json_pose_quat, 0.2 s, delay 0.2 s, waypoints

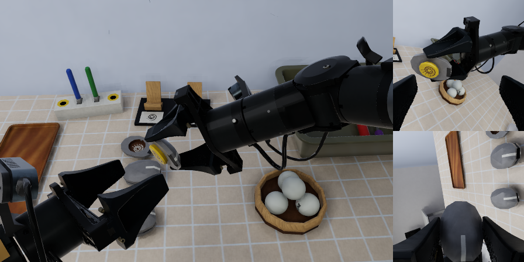R 311 73 186, 11 85 -51, -12 -50 -86, 54. L 234 105 223, 68 -73 -8, -60 -62 50, 97. Camera 10 27 525, 70 1 -71, -1 -100 -2
{"right": {"position": [0.311, 0.073, 0.186], "rotation": [0.496, -0.865, 0.078, -0.018], "gripper": 0.054}, "left": {"position": [0.234, 0.105, 0.223], "rotation": [0.424, 0.726, -0.106, 0.531], "gripper": 0.097}}

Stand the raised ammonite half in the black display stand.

{"right": {"position": [0.278, 0.058, 0.221], "rotation": [0.545, -0.816, 0.183, 0.058], "gripper": 0.038}, "left": {"position": [0.240, 0.101, 0.223], "rotation": [0.424, 0.723, -0.110, 0.534], "gripper": 0.098}}
